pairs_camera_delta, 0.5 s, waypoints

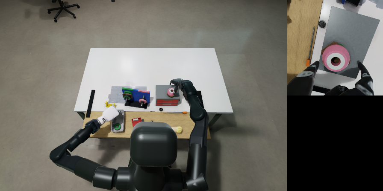R 220 -45 1300, -7 57 82, -25 -80 54, 79, tips 8 76 177, 7 170 187, -5 90 119, -23 94 124, -42 95 121. L -198 125 1243, 6 -12 99, 85 -51 -11, 36, tips -14 108 165, -14 168 173, 1 110 113, 22 112 112, 38 116 113. Camera 1257, -1 -53 -85

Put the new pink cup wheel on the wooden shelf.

R: position x=+3 y=+0 z=+1 rotation rx=-0.1 ry=+0.3 rz=-0.1 grip=+6 thumb thumb_x=+0 thumb_y=+1 thumb_z=+0 index index_x=+0 index_y=+0 index_z=+0 little little_x=+0 little_y=+0 little_z=+0 | L: position x=-37 y=+26 z=-33 rotation rx=-26.1 ry=+5.3 rz=-20.4 grip=+6 thumb thumb_x=+0 thumb_y=+0 thumb_z=+0 index index_x=+0 index_y=+0 index_z=+0 little little_x=+0 little_y=+0 little_z=+0
